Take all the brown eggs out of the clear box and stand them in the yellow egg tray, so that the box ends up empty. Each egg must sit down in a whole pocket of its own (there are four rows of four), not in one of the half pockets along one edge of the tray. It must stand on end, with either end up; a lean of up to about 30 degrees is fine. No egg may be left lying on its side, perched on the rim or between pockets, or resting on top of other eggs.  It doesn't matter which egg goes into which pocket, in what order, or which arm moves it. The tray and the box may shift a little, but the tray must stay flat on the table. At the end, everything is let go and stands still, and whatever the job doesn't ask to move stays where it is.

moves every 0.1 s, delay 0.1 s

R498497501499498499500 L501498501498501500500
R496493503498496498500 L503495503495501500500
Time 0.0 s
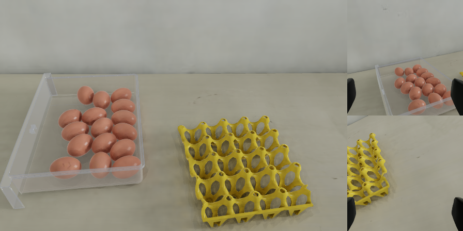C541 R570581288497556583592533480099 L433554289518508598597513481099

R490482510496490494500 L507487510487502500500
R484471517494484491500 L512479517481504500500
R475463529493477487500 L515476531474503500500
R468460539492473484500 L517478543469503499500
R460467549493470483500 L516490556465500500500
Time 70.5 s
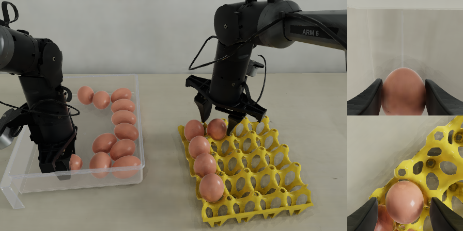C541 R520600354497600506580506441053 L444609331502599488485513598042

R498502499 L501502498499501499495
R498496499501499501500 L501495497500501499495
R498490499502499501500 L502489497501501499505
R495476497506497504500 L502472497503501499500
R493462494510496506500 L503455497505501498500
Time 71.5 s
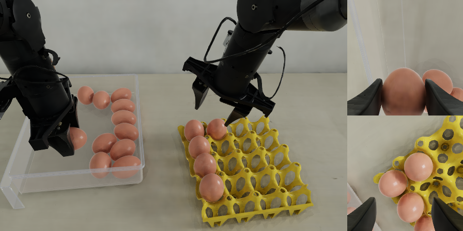C541 R516586348482596521585526455056 L450591332514599498492503600042

R452470464523474524500 L579480501518521460500
R457471468521477522500 L574480501517519462500
R463473471520480520500 L567480501516517465500
R474479480515486514500 L548486500512512475500
R483484488511491509500 L532492499508508484500
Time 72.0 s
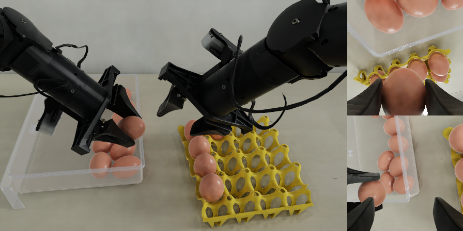C541 R497576331441575530578562500060 L480584332566575507515477596042

R491490495506496505500 L517496499504503492500
R496494498503499503500 L509499498502501496500
R498496498 L505500498
R499497499 L503501498
R499497499 L503500498
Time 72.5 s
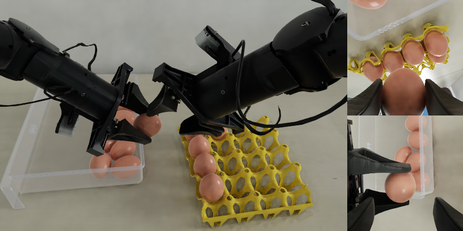C541 R493573329435569530574566508060 L486583333573568508517471594042

R499497499 L503500498
R499497499 L503501498
R499497499 L503501498
R499497499 L502500498
R500497499 L502500498
R500498499 L503500498
L503500498
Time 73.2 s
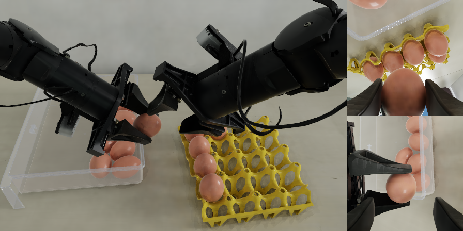C541 R494573329435569532574567508060 L486583333573568508517471594042

L503500498
L503500498
R494504503 L503500498
R489509505 L502500498
R483515509 L502500499
R479518512 L502500499
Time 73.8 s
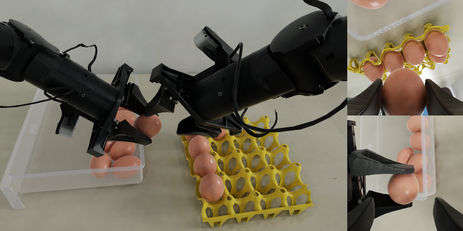C541 R492574330434569532574567508060 L486583333573568508517471594042

R479518512 L502499499
R482516511 L502500499
R486512509 L502500499
R489509508 L502499499
R494505506500500500495 L502500499
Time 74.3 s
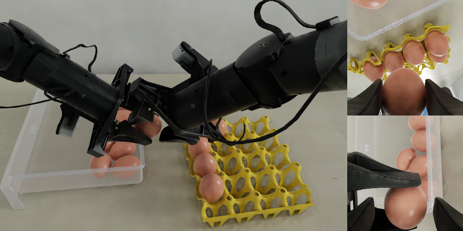C541 R485581332435569531574567508060 L486583333573568508517471594042

R497503505500500500495
R498501504500500500490 L502499499
R498501503500500500490
R498502503500500500490
R498502503500500500490 L502500499
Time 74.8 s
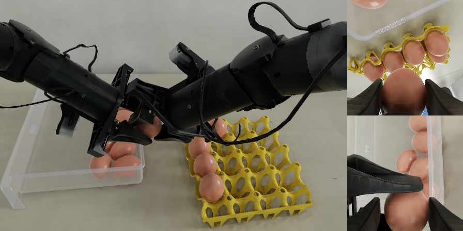C541 R484581333435569532574567508046 L486583333573568508517471594042

R498501502500500501490 L502499498
R498500501500500501490 L502499498
R497500501500500501495 L502499498
R497500501499500500495 L502499497
R498500501499500500495 L502499497499501499514
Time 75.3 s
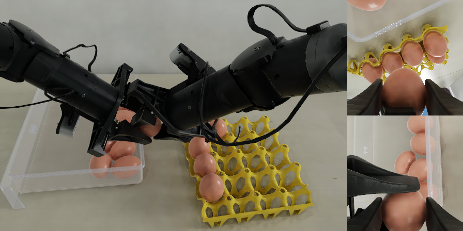C541 R484582333435569532574567508042 L486583333573568509517470594042

R498500501499500501505 L501498497499501499514
R502499500 L497497498499501499509
R505498499 L494496498
R515497496499500499500 L484495499500502500500
R526495495498501498500 L474494501501503502500
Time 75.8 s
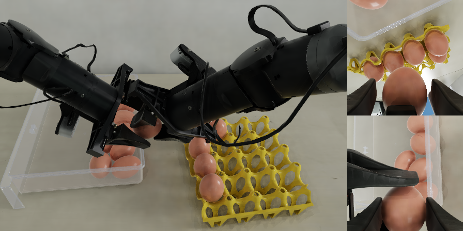C541 R485582333435569533574567508042 L485583333573568508517471594055

R533497498494506494500 L468497501506513509500
R536500500489510490500 L467499501510522515500
R540506503482518484500 L467504500515533523500
R543508507478523479500 L466511499517541528500
R547509511476527475500 L464516498518545533500
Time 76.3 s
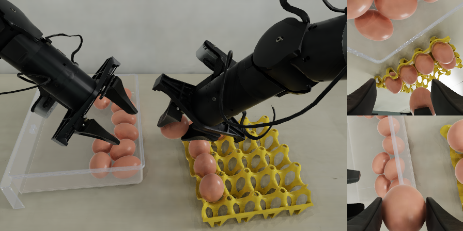C541 R497581333448580531582557490042 L473583334561579499545466583055

R551512512475529473500 L465517497518548534500
R549515510477527474500 L468515498517544532500
R545514508478524477500 L470513500515540529500
R534510505484517483500 L478509501511528521500
R525507503489512487500 L485505503508519514500
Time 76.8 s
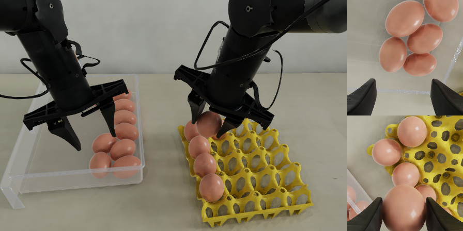C541 R512584337483597516584523452042 L462589332522597493591482537055

R516505502494507492500 L492502502505510507500
R511503502497504495500 L496500502503505503500
R508503502499502497500 L498499502502502501500
R507502502499502497500 L499498501
R507502503499502498500 L499498501
